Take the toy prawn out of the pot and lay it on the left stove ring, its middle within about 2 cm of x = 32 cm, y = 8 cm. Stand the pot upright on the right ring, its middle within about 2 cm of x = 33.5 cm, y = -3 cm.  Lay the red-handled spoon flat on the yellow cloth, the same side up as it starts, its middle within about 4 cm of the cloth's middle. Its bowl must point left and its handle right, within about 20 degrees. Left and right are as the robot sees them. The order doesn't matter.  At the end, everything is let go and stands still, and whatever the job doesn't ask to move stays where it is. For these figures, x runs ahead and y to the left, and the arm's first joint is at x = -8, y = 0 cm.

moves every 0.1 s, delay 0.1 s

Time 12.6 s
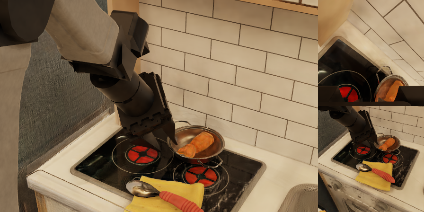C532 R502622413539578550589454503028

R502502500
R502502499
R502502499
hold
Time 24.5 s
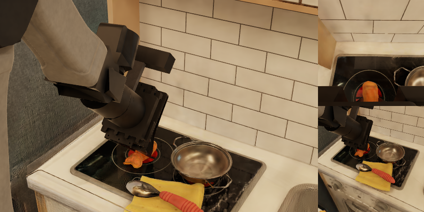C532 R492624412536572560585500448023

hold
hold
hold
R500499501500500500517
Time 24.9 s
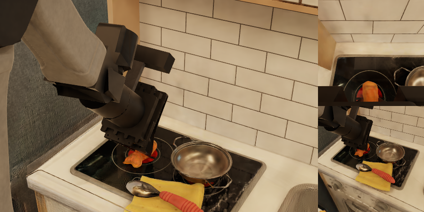C532 R492624412537572559585500447023

R500499501500500500517
R500499501500500500516
hold
R500498501
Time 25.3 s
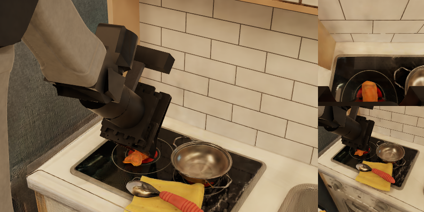C532 R492624412537572559585500447039

R500498501
R500498501
R500498501
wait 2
R500486500
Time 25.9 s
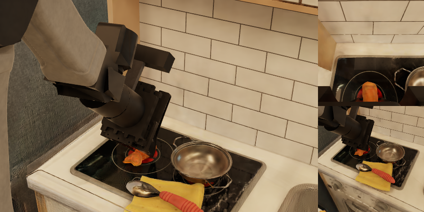C532 R492624412537571560585500447039

R501474501
R497457494500500500509
R493444487501500499509
R485446471500500500523
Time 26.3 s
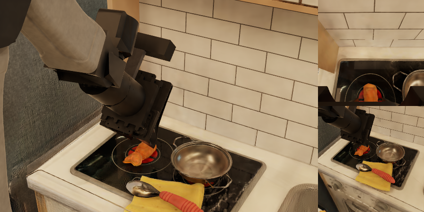C532 R492614412537571560585500448049

R479456459498500500516
R479474456496500501518
R482489457494501501506
R489505466492501502506
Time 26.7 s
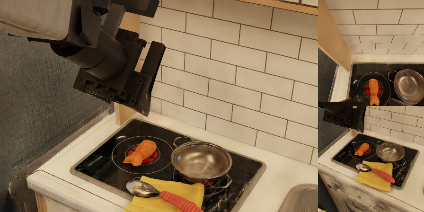C532 R485597405537566565586502449074

R495513475492501502500
R498513483494501501500
R499510486495501501500
R499508489496501500500
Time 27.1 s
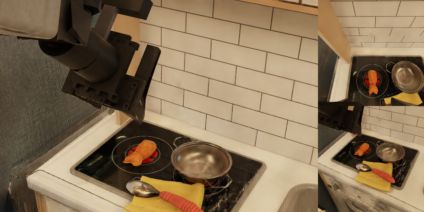C532 R484599402537570562586501448074

R500507490
R500506492
R499503494
R500499498
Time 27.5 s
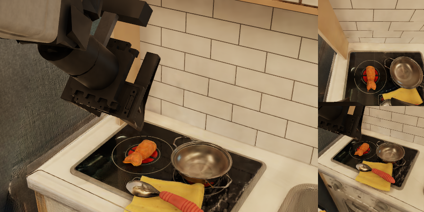C532 R484601399537572559585499448074

R500497500
R500498501
hold
hold
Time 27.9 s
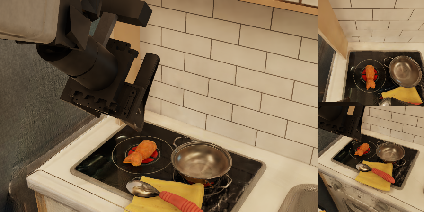C532 R484601399537572559585499448074

hold
hold
hold
hold
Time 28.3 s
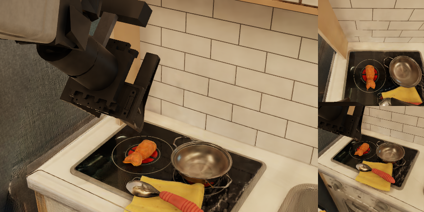C532 R484601399537572559585499448074

hold
hold
hold
hold
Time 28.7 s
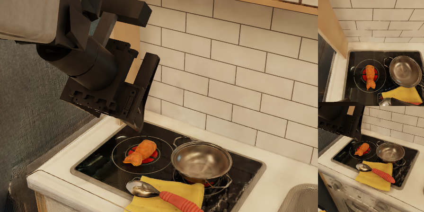C532 R484601399537572559585499448074

hold
hold
hold
hold
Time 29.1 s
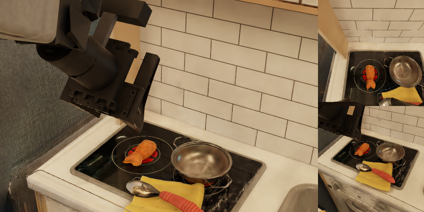C532 R484601399537572559585499448074

done
